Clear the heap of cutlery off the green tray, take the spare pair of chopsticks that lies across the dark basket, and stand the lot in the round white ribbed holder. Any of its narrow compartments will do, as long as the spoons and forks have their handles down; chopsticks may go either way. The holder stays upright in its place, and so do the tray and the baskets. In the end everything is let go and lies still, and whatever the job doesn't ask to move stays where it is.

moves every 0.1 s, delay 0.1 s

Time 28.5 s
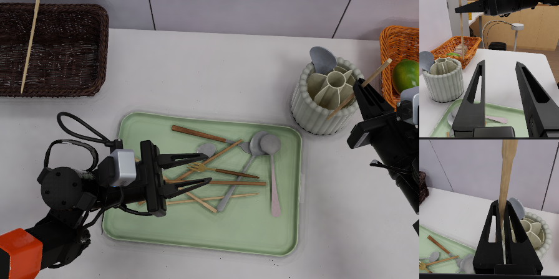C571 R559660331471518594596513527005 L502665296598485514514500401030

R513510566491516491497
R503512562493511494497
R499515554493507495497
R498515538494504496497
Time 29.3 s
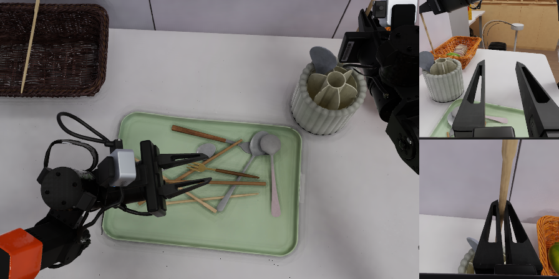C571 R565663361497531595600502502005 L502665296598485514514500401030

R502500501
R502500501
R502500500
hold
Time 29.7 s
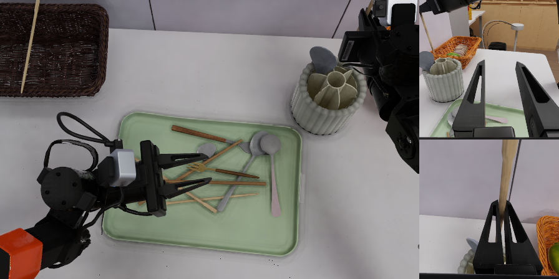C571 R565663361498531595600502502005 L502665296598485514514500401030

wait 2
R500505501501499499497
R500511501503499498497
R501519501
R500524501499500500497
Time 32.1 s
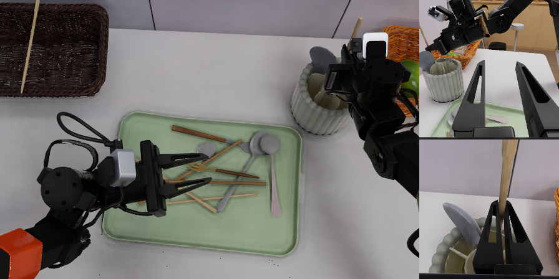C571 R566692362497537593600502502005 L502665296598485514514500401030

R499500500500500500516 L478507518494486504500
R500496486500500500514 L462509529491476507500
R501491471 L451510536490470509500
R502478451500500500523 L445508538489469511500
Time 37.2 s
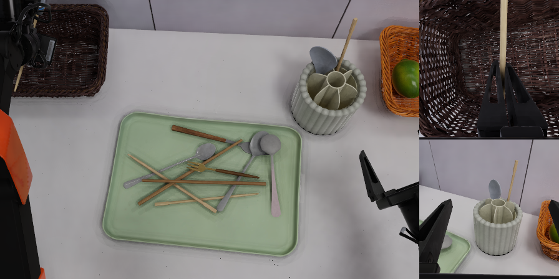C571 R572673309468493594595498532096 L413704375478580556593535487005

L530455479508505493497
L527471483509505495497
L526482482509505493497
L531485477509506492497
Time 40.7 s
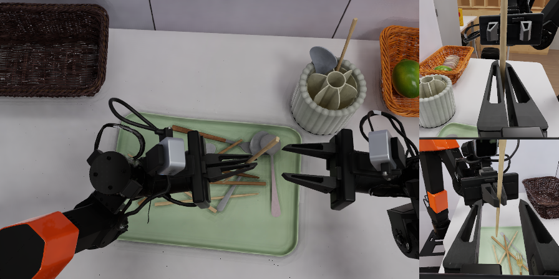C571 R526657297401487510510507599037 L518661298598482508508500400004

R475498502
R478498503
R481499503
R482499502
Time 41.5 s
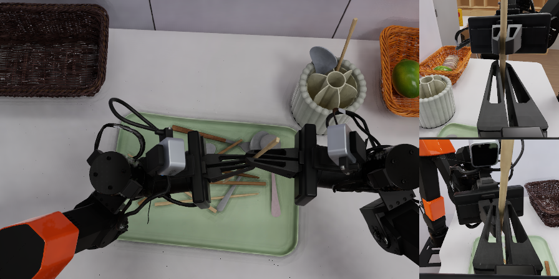C571 R514656298401487510509507599005 L519661298598482508508500400004

hold
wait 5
L500500500500501500527
L500500500500500500527
L500500500499500500518
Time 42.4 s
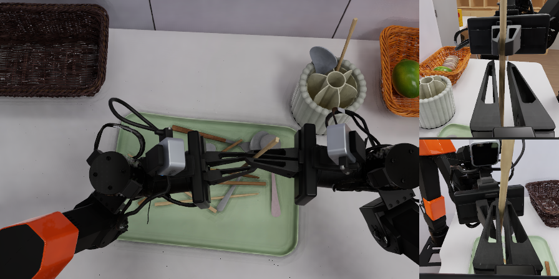C571 R513656298401487509508507599005 L519661297598482507508501400020

L500501500
hold
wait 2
L488503499500499500500
L477505498500498500500
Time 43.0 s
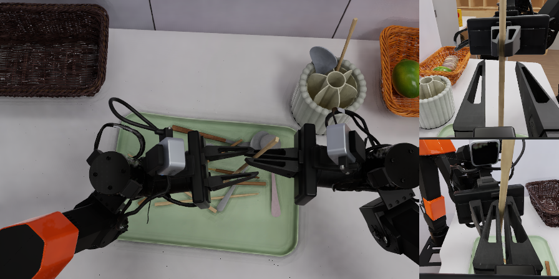C571 R513656298401487509508507599005 L518661297598482507507500400029

L465506497500496500500
L459502496501495499500
R511501508499508500496 L465501497501496499500
R522502516497516499497 L474500498502496500500
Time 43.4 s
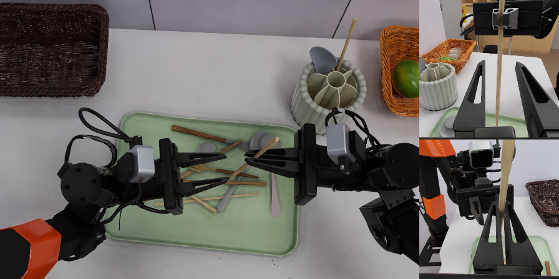C571 R514656299401487511510508599005 L507665297598483511511499401029

R539504526495526497497 L487499499
R550502531494533496497 L494498499
R556500533494535495497 L498498499
R558499532495535494497 L498499500
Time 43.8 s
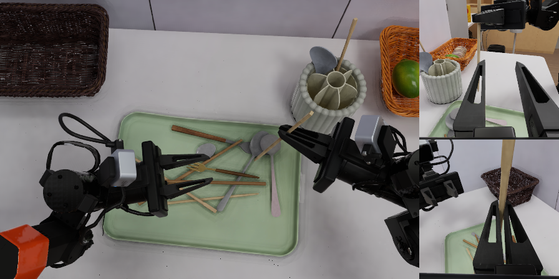C571 R529660311413495549547515587005 L502665296598483514514499401029

R559500533494535492497 L499499500
R559500534493534491496 L499499499
R557500540493532489497
R554502545492531488497
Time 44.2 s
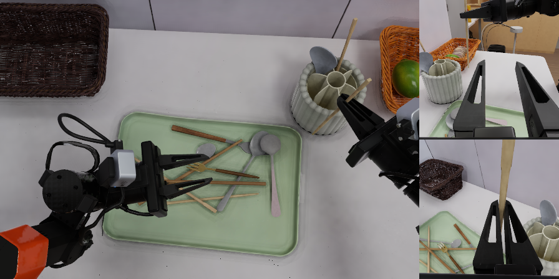C571 R553662325447511584585514551005 L502665296598483514514500401029

R535503557491523490497
R517508568490516491497
R501511568492509493496
R491516561492504495497
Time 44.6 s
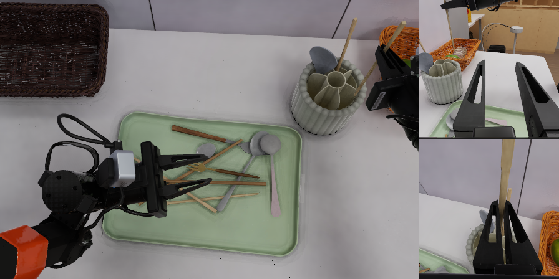C571 R567659345477523594597506522005 L502665296598483514514500401029

R490516544494502497497
R491513530496501498497
R494512515497500498497
R496505506
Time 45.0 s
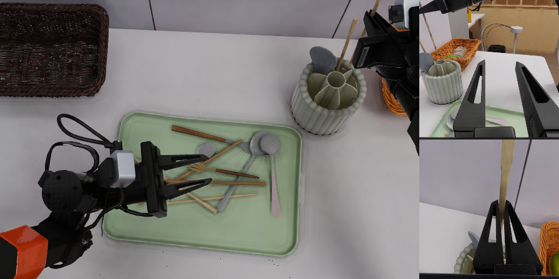C571 R566663360482531593598504518005 L502665296598483514514500401029

R498502501
hold
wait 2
R500502499502498502497
R501504499504497504497
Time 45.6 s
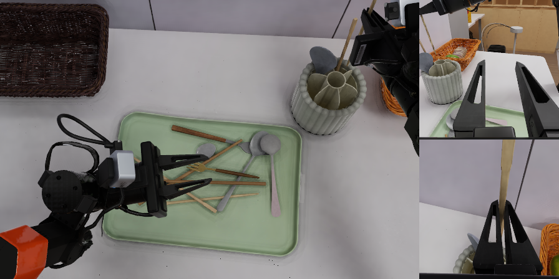C571 R565663361481530593598503519005 L502665296598483514514500401029

R504508498506497505497
R508509498507497505497
R508515498505499505497
R508519499502501504497
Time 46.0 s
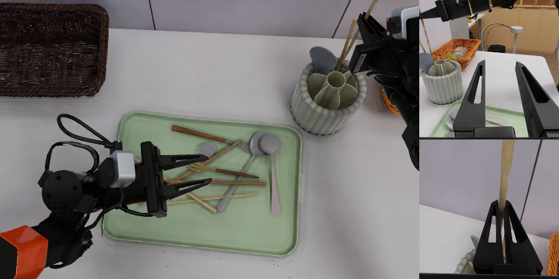C571 R565666361474521594597507525005 L502665296598483514514500401030

R505523498500500503497
R505524499500500503497
R505529500500501503497
R505533500500501504497
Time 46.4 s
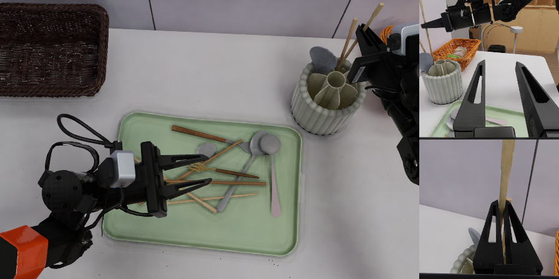C571 R566673360473517595596510525005 L502665296598483514514500401030

R505536500499501503497
R505535500499501503497
R504531501499501503497
R504529501499500502497
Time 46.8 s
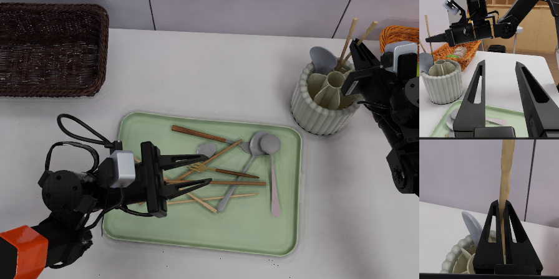C571 R566684359473515595596514525005 L502665296598483514514500401030

R503526501499500502497
R504523501499501502497
R503515500
R503508500
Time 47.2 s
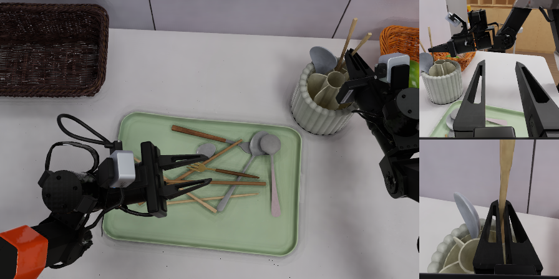C571 R566693359473514595596515525005 L502665296598483514514500401030

R503502501
R503500501
R503500500
R503500500
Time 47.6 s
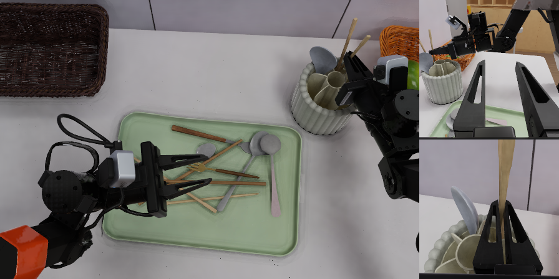C571 R566694359473515595596516525005 L502665296598483514514500401030

hold
hold
hold
hold
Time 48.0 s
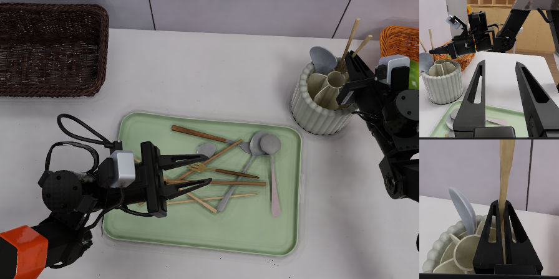C571 R567694360473515595596516525005 L502665296598483514514500401030

hold
R500500500500500500516 L501506502497498503500
R500500500500500500516 L501513504494495506500
R504495485500500500515 L502520504492493511500
R509489471500500501506 L503523503492493515500
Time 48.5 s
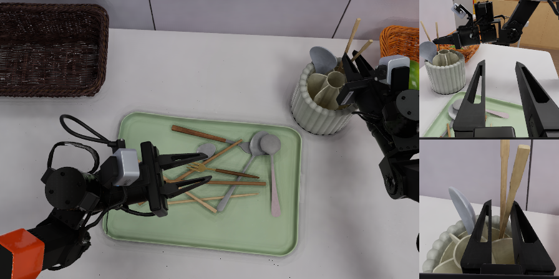C571 R567694359473515595596516524019 L502670298598491520520496402030

R514475451501500501526 L504521502492494516500
R518460439503500500524 L504519502493495516500
R515454431508498498536 L504520502493496518500
R512453428513498497525 L504521502493497520500
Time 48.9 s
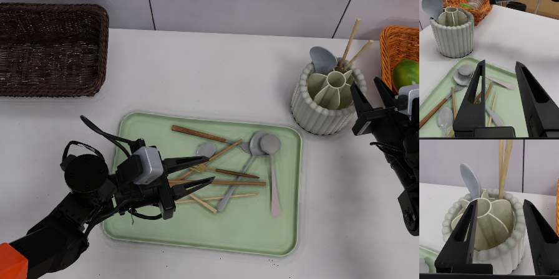C571 R572689341473517595595517525051 L503681301594518529531492405030

R505460430517497495532 L505522503494499521500
R499464434521496493521 L506523503494500522500
R497474450517497494518 L506525504494501524500
R497483464512497496510 L506530505494503526500
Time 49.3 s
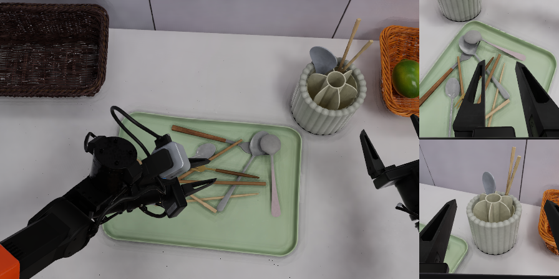C571 R573677316470500595595504530090 L503690302583547530535497407030

R497491481507498498505 L507531505493505527500
R498496492503499499500 L507533505493507527500
R497498498 L507535506493509528496
R497499499 L507537506492509529500
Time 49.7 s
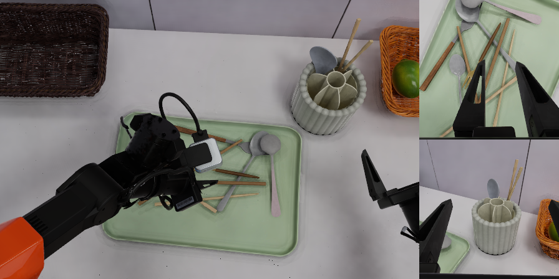C571 R573674310468493595595499532096 L503699304561576522528505404029

R498500499 L507536505492510528500
L508537505492512527500
L507535504492512524500
L507534504493511522500
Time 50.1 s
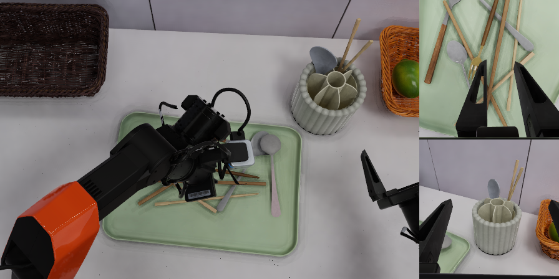C571 R572674309468493595595499532096 L504708306532594511512507401027

L505529503494508517500
L506524502495506512500
L503518500496505509500
L503514500497504506500
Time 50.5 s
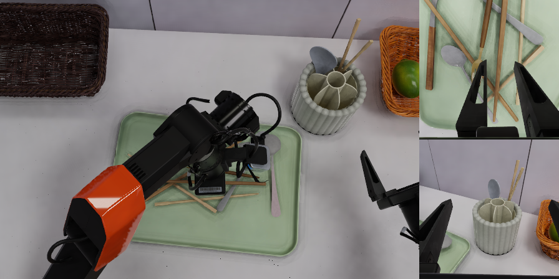C571 R572674309468493594595498532096 L505715307514599503501503400026

L503510499498502503500
L502507500
L501503499
L501502499
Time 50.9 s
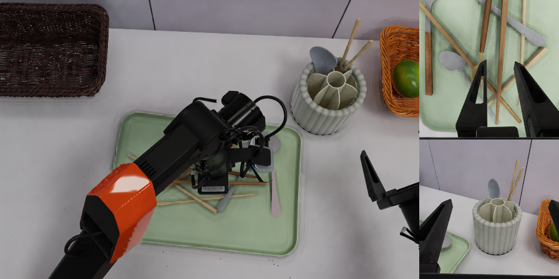C571 R572674309468493594595498532096 L505718307511599502498502400026

L501502499
L501502498
L501501498
hold
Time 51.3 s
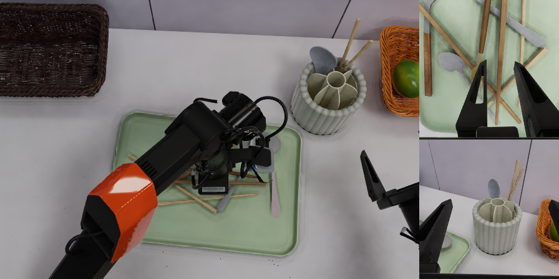C571 R572674309468493594595498532096 L506718307510599501498501400026

hold
hold
L500507500500500501495
L501514499499500502495
L500519498498500502494
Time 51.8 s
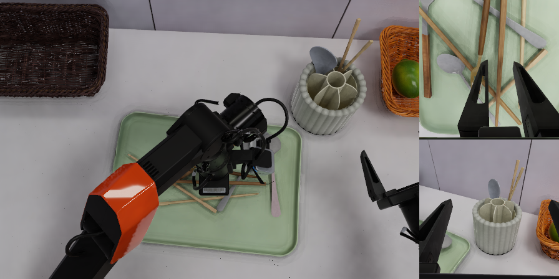C571 R572674309468493594595498532096 L506720307509600501498501400023

L501520498
L500518498
L499513498
L500509499
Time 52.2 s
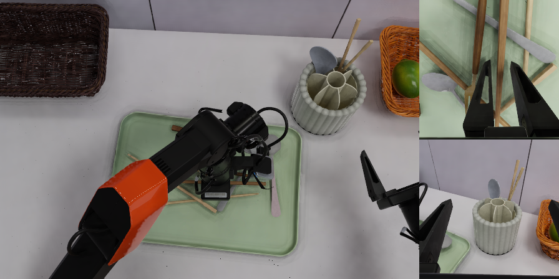C571 R572674309468493594595498532096 L506728306507600499497499400019

L500509499
L500505499500500500481
L500501499500500501482
L500500500500500500495
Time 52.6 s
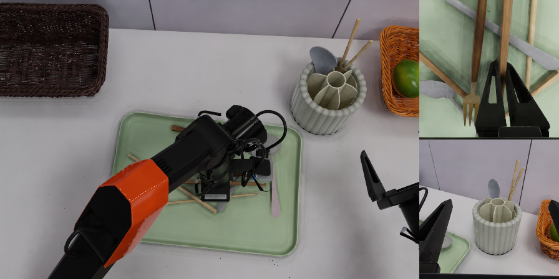C571 R572674309468493594595498532096 L506731306507600500497500400006

hold
hold
hold
hold
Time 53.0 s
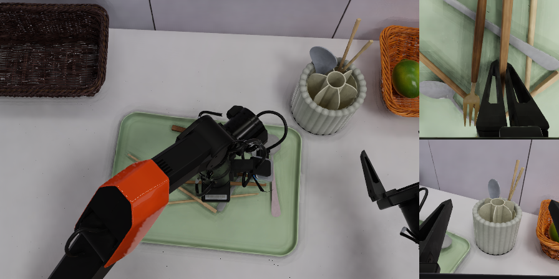C571 R572674309468493594595498532096 L506731306507600500497500400006

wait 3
L500489499
L499479500
L501466502502499498496
L502459503504499496496
L511447511511495487496
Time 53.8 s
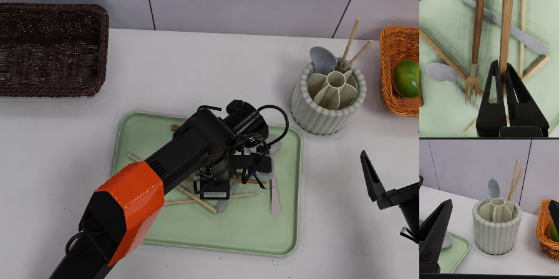C571 R572674309468493594595498532096 L505722306508600500498501400006

L520438519517491479496
L529435526519487474496
L535435531519485471496
L533448527517488474496
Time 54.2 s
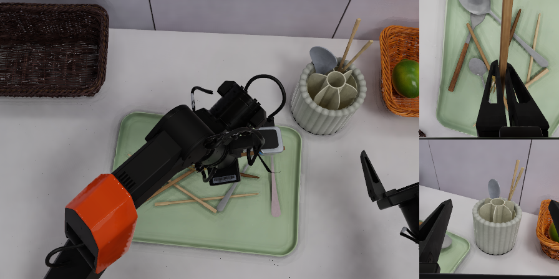C571 R572674309468493594595498532096 L514701314533592522516518403006

L526461520514491477496
L521467516511492478496
L520464516512492477496
L522460517512493476496
